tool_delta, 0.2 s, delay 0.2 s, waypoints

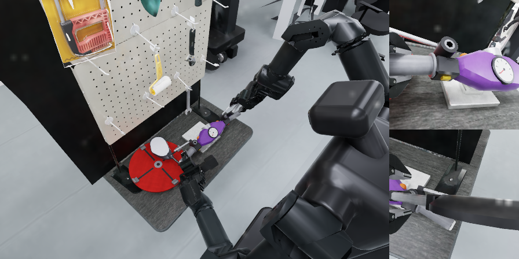R 212 851 808, -36 87 34, 84 46 -27, 43. L -34 974 597, -16 43 89, 50 81 -30, 29. Camera 1069, 0 79 62, 100 0 0

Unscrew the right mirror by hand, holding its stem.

R477497485501500587502 L500499500501499500471
